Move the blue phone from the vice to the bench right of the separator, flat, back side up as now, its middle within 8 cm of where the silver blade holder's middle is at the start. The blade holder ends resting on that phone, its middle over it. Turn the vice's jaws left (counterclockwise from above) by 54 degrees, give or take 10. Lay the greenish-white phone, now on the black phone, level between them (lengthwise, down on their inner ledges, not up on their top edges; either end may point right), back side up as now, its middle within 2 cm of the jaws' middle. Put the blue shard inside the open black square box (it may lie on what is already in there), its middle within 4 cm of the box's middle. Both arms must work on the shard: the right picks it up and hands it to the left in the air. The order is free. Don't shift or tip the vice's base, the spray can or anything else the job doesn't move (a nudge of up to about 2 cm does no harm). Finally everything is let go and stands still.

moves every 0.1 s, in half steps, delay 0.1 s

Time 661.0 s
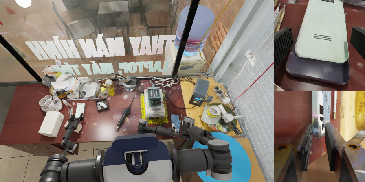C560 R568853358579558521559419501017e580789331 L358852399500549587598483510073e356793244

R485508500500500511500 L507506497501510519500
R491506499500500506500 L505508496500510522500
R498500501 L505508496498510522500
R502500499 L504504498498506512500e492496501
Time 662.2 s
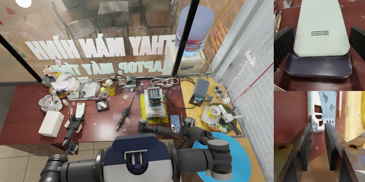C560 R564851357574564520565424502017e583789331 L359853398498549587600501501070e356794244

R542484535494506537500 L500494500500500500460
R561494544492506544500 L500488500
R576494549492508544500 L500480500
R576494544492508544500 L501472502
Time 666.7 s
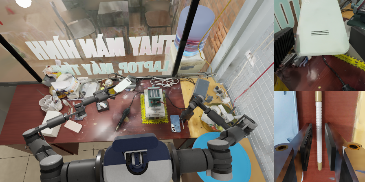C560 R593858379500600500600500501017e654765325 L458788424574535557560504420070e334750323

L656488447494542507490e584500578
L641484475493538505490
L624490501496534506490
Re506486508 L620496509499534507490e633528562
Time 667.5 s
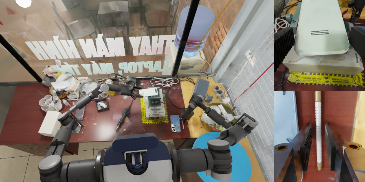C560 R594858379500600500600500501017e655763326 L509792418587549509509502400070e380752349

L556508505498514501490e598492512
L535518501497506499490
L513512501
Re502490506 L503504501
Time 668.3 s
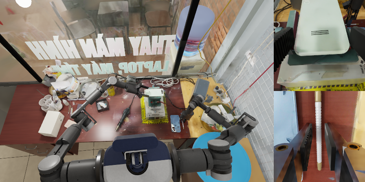C560 R594858379500600500600500501017e655762327 L519795419586550501500501400070e398750352

R499500498500498500482 L500498504500496500490
R500500500500498500482 L500498511500494500490
R500500500500500500491 L499506507
R500500500500500500494 L499512503
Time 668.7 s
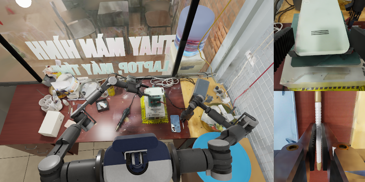C560 R594858379500600501600500501006e655762327 L519793421587550503502502400070e398750352

R500500500498500501494 L500508500
R500500500500500500494
hold
hold
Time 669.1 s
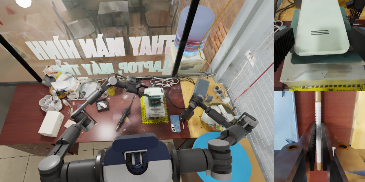C560 R594858380500600500600500501006e655762327 L518795421586550503502502400070e398750352

hold
hold
R500482500 L498508501
R500464500 L497514499498500501490
R481462497 L497518499
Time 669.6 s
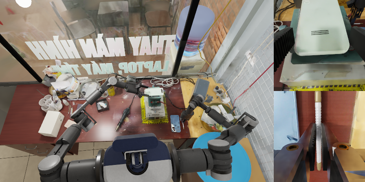C560 R594856379500600500600500501006e655762328 L518796421586550503502502400070e398750352

R465466493500504500494 L500518500
R448482489 L500516500
R438498486501504502494e471510525 L500514500
R437504485501506502494e470510523 L502508499
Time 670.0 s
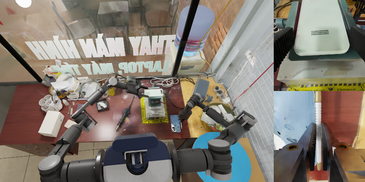C560 R586851377500600500600500498006e653762331 L518799421586550503502502400070e399751351

R443504487
R459514489500502500494
R475524493
R488522496
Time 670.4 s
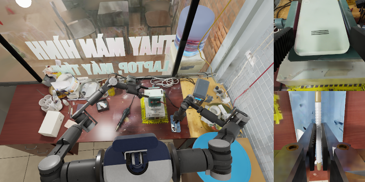C560 R576853375500600501600500495006e647765334 L519799421587550503502502400070e399752351

R496520495e500496504
R499510498e502490506
hold
hold
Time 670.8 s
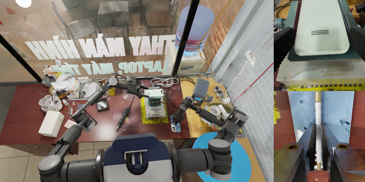C560 R576856374500600500600500495006e646765334 L519799421587550503502502400070e399752351

hold
hold
R500500500500500500516 L500500500500500500514
R500500500500500500516 L500500500500500500505
R500500500500500500514 L498500501500500500505
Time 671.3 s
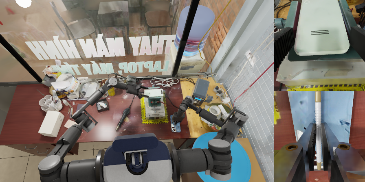C560 R576856374500600500600500495012e646765334 L519800421587550503502501400070e399752351

hold
hold
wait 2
L500488500
L500476500
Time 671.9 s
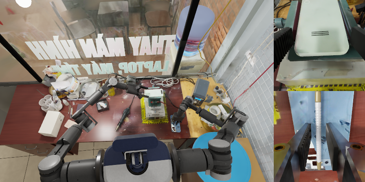C560 R576856374500600500600500495020e646765334 L519799421587550503502501400072e399751351

R500486500 L489462500
R500474500 L477456501
R501458502 L462450503
R501446502e513464521 L453446502
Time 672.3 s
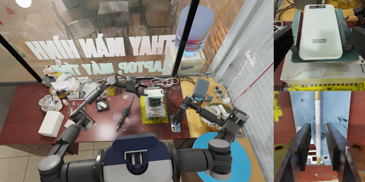C560 R576852373501600499600499495020e647762336 L515790421587550502502501400072e393749352

R500434504e512454525 L447444502
R501424508 L449442502
R501454508 L469468504e480498498
R500488506 L489492505e498508496
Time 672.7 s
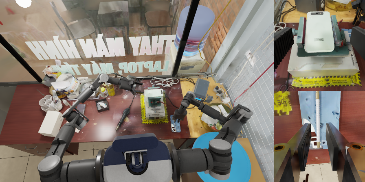C560 R576839374500600500600500495020e649756339 L505780421586550503502502400072e386747352

hold
hold
hold
hold
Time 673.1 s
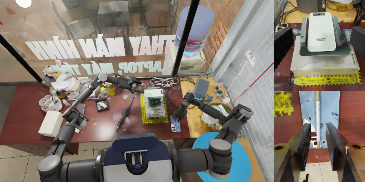C560 R576839374500600500600500495020e649756340 L505780421587550503503501400072e385747352

hold
hold
hold
hold
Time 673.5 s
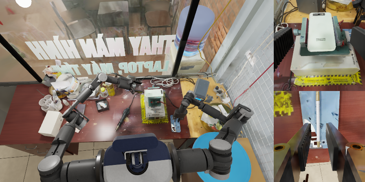C560 R576839374500600500600500495020e649756340 L505780421587550503502501400072e385747352

hold
hold
hold
hold
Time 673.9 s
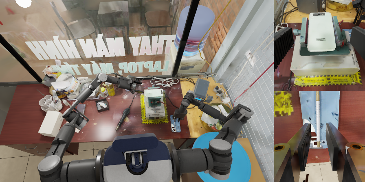C560 R576839374500600500600500495020e649756340 L505780421587550503502501400072e385747352

hold
hold
hold
hold
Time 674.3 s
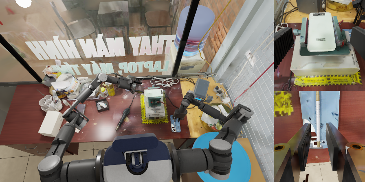C560 R576839374500600500600500495020e649756340 L505780421587550503502501400072e385747352

done
